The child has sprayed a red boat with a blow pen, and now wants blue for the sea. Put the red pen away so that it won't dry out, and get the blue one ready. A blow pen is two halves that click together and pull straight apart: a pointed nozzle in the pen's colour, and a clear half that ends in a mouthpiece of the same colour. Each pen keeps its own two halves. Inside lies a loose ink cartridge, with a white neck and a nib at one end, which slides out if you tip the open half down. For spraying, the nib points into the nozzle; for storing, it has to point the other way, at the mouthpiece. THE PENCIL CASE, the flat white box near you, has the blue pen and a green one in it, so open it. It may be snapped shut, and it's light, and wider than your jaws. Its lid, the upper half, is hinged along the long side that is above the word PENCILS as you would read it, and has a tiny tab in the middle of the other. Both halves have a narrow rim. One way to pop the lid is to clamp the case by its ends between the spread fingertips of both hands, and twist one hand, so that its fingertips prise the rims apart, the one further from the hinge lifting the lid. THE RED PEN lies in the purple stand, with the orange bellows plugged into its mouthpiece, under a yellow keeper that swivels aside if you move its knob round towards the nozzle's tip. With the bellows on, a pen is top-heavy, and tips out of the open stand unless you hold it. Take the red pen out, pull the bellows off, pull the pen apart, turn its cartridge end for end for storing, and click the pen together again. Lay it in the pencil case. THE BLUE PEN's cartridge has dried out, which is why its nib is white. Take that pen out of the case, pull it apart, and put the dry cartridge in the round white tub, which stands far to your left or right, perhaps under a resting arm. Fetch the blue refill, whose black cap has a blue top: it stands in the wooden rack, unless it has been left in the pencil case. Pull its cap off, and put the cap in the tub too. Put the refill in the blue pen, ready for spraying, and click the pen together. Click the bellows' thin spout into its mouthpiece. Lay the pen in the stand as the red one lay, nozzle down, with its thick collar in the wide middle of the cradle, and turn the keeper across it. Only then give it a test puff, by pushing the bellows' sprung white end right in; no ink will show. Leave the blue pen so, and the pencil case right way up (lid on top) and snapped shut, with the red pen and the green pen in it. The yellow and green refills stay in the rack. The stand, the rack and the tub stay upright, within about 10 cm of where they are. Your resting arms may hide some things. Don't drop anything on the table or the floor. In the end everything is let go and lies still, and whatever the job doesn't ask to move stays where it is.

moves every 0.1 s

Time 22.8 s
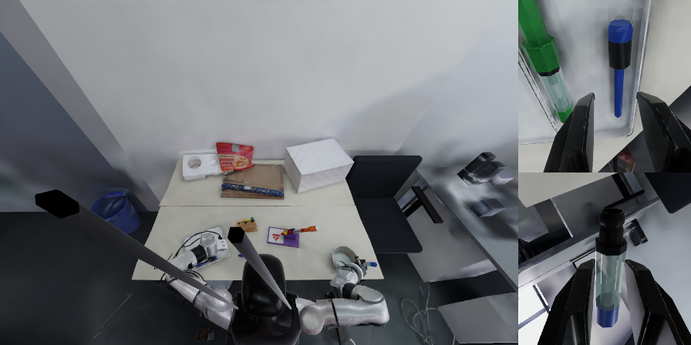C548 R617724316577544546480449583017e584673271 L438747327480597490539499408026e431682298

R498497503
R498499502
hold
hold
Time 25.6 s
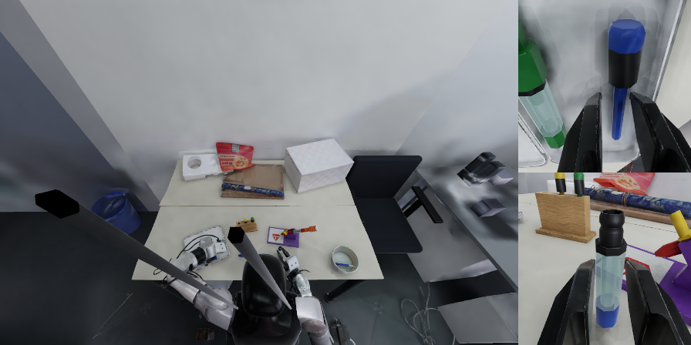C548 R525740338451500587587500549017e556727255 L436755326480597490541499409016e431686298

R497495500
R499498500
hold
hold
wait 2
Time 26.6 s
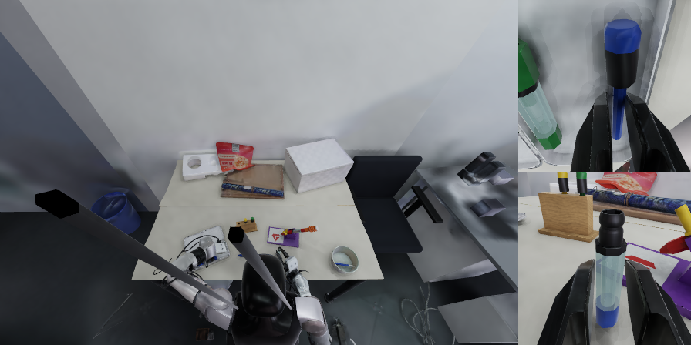C548 R525742337450499587587501550017e555728256 L436755325481597488542497409007e431686298

R500508500 L498488503501501501494
R500507500 L499477502
R500506499 L499468503
R500504499 L499466504
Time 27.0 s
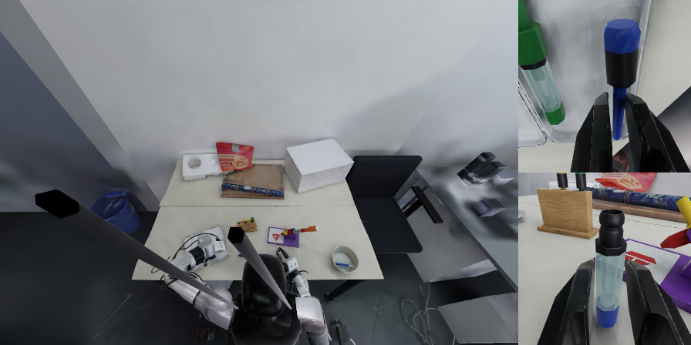C548 R525744337450499587587502550017e554728256 L436749325481597488542497409007e430683297

R500503499 L516471508507501491494
R500503499 L532475512511501481494
R500503499 L554474518516500469494
R499502500 L567471523520501462494
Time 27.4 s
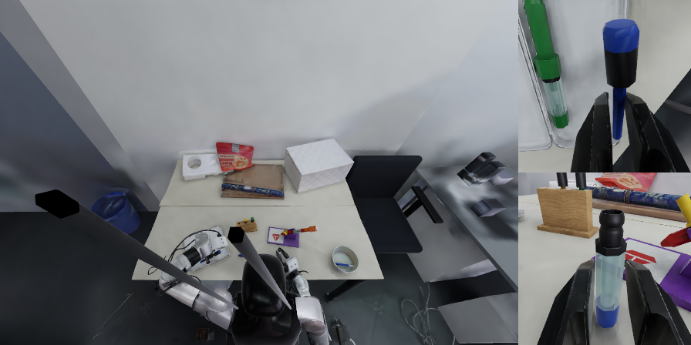C548 R525744337450499587587502550017e554728256 L444741327498600496543497410007e428679293

R500501500 L577470526523501456494
L582468528525500453494
L586469530526500451494
L585470529527500450494
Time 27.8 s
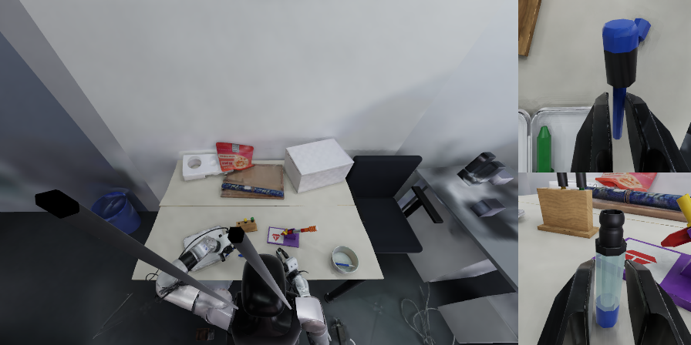C548 R525744337450499587587502550017e554728256 L474736334554582520542495409007e427683289

L580474529527500453494
L573475528526499455494e509553512
L560479526523498462494e516557511
L546480527522496468494
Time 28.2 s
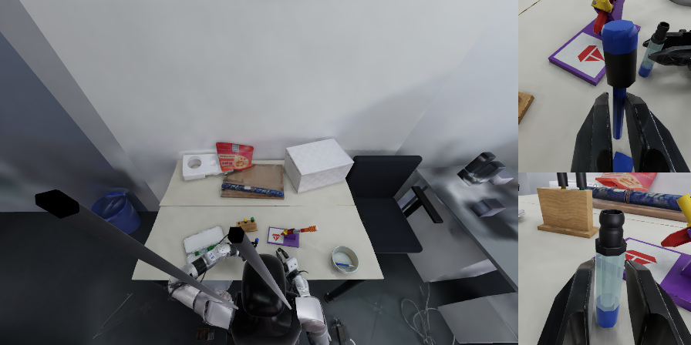C548 R525744337450499587587502550017e554728256 L500734340586538534540492409007e430700292

L524481521517497482494
L507487512511498493494
L498489507507499499494
L500490504505500499494
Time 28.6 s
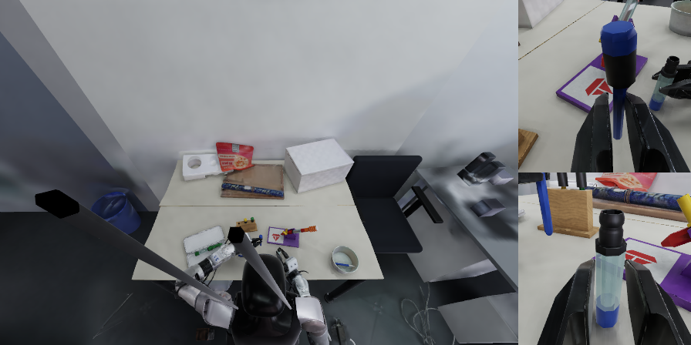C548 R525744337450499587587502550017e554728256 L505732343588526539541496409007e433706293

L501491503504500499494
L501491503503500499494
L501492502
L501494501
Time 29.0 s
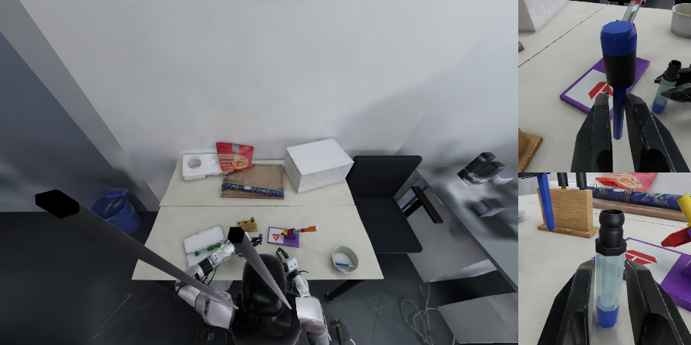C548 R525744337450499587587502550017e554728256 L505731344588524540542498409007e433706293

L501496501
L500498501
hold
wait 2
R500500500500500500520
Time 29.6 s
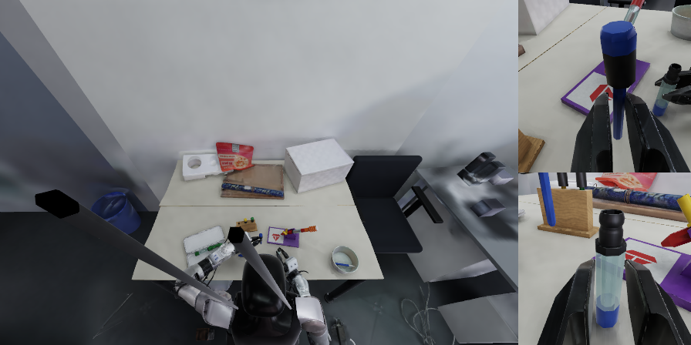C548 R525744337450499587587502550019e554728256 L505730344589524540542499409007e433706294

R500500500500500500520
R504499492501500500515
R509499484
R514498474
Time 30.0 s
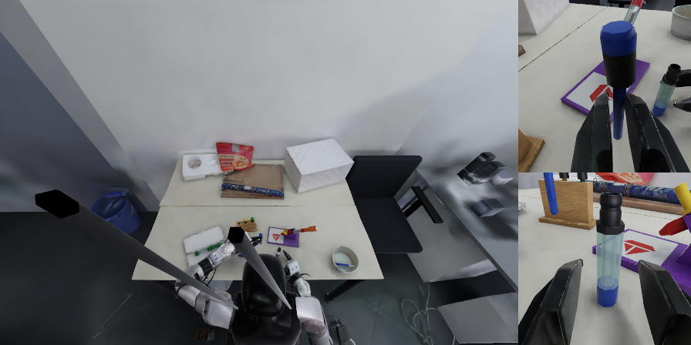C548 R526746335450501587587501550036e555727254 L505730344589524540541499409007e433706294

R517495469
R515494475502500502500
R511493484502500502500
R496477483502498502500
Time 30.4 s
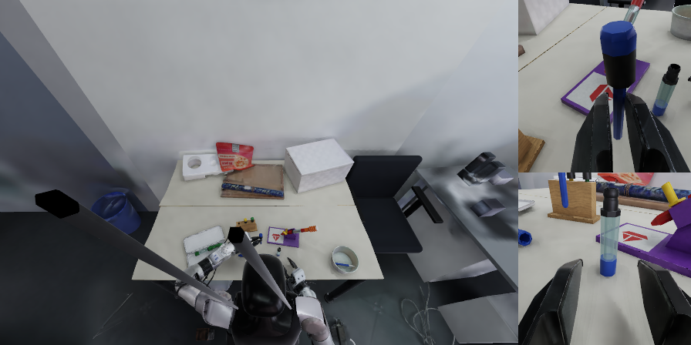C548 R531746326450501586586501550036e557724247 L505730344589524540541499409007e433706294

R485461477501496501500
R472448483501493501500
R464442494501490501500
R461449517501490501500
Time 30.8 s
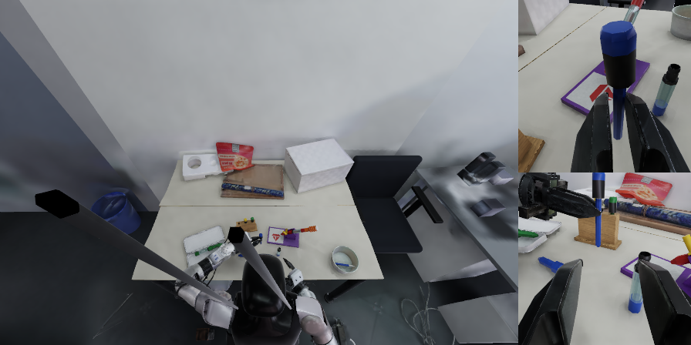C548 R522728321442500581581500558036e561718243 L505730344589524540541499409007e433706294

R461457534499490501500
R466472549498491501500
R471486552495492501500
R484500534494496501500
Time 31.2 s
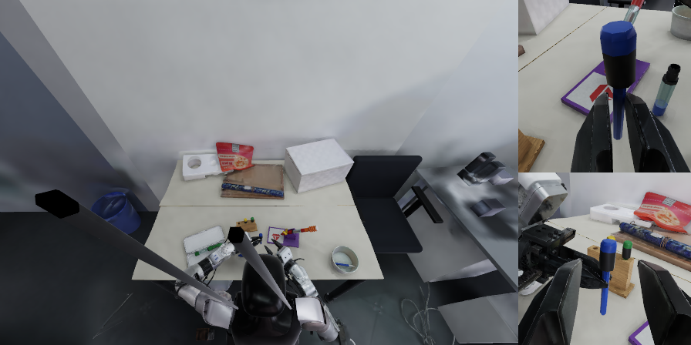C548 R510716338433498574574498567036e562726262 L505730344589524540541499409007e433706294

R495507514494499501500
R501506501496501501500
hold
hold
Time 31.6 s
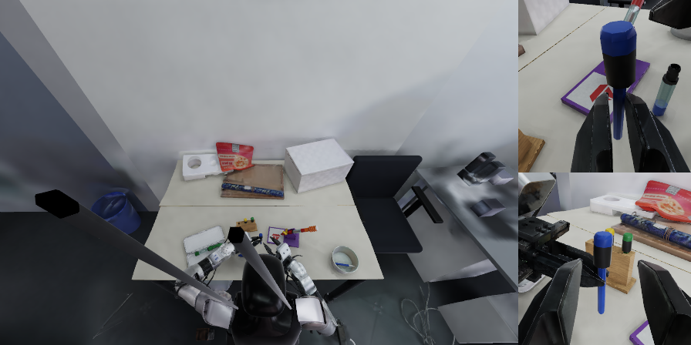C548 R510719339433502574574501567036e561727266 L505730344589524540541499409007e433706294

R499497500
R500497500
R500497500
R500498500
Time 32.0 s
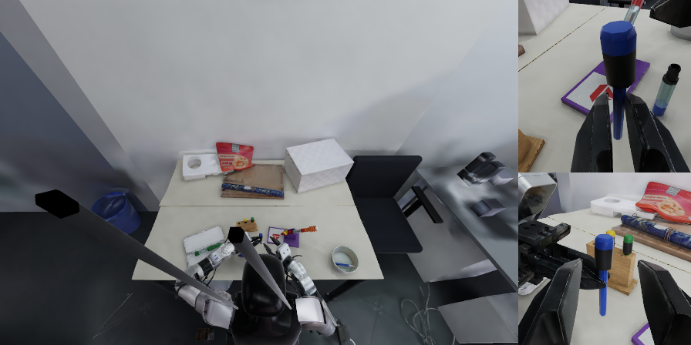C548 R510718339433501574574502567036e561727266 L505730344589524540541499409007e433706294

hold
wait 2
R491504506499500498500
R482508512497500496500
R480510514497499496500
